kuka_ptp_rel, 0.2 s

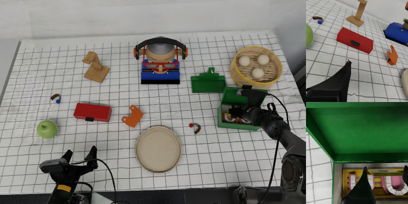R joints -10 90 -39 3 13 -5, 334 -359 59, 49 -8 -87, -15 -99 1, 60. L joints -3 0 -1 -8 27 -12, 170 275 134, 91 -12 -40, 2 -95 32, 100. Camera 4 3 857, 44 1 -90, -3 -100 -3

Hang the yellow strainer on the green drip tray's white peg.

R: PTP_REL {A1 0.17, A2 -0.03, A3 0.02, A4 -2.13, A5 0.18, A6 2.23}
R: GRIP(59.5)
